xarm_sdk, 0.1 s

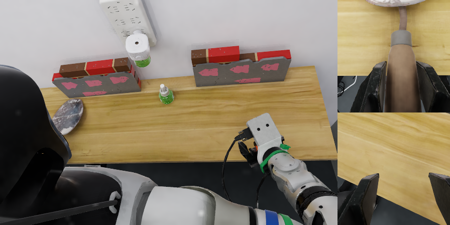R 219 -248 91, 64 35 -68, 47 -88 -1, 55. L 160 324 34, 59 5 -81, 8 -100 0, 31. Camera -17 -189 717, 43 22 -88, 11 -97 -20
right.set_servo_cartesian([219.2, -248.2, 90.9, -179.5, -47.1, 27.9])
right.set_gripper_position(586)
left.set_servo_cartesian([159.8, 324.5, 34.2, -179.7, -36.2, 4.4])
left.set_gripper_position(333)

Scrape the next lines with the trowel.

right.set_servo_cartesian([219.2, -248.4, 90.7, -179.6, -47.0, 28.0])
right.set_gripper_position(595)
left.set_servo_cartesian([165.6, 325.1, 37.1, -180.1, -37.7, 5.0])
left.set_gripper_position(0)
